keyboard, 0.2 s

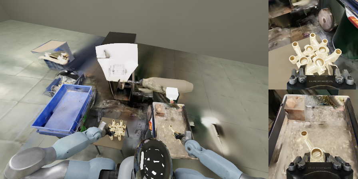R 440 1051 397, 2 79 62, 100 0 -3, 34. L -166 1028 406, 30 85 43, 84 -1 -55, 58. Camera 1656, 3 74 67, 100 -3 0

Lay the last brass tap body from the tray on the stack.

R> a54 r4 w27 q6 x34 L> a43 r28 s2 z2
